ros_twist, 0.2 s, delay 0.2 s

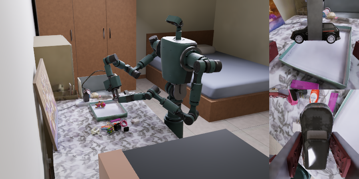R 458 -39 162, -13 48 -87, 38 -78 -49, 29. L 438 6 166, 39 -85 -34, -92 -39 -9, 86. Camera 949 1675 872, -32 -88 -34, -94 35 0

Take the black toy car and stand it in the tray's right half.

right_twist: {linear: {x: 0.024, y: -0.278, z: -0.163}, angular: {x: -0.66, y: -0.01, z: -0.50}}
right_gripper: {position: 0.013}
left_twist: {linear: {x: 0.000, y: 0.000, z: 0.000}, angular: {x: 0.00, y: 0.00, z: 0.00}}
left_gripper: {position: 0.086}
